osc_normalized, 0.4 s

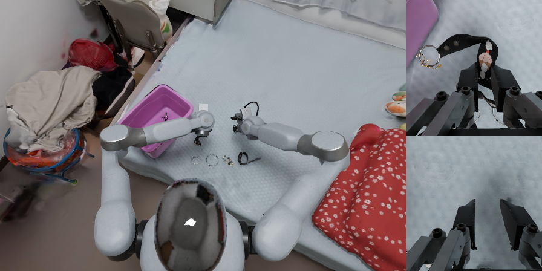R 587 -223 113, 41 8 -91, 23 -97 2, 28. L 554 -28 154, 33 -1 -94, -5 -100 0, 15. Camera -29 -13 1337, 42 -2 -91, 1 -100 2

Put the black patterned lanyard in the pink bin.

[0.000, 0.000, 0.000, 0.000, 0.000, 0.000, 0.41, 0.033, 0.319, 0.470, -0.007, 0.007, -0.107, 1.00]
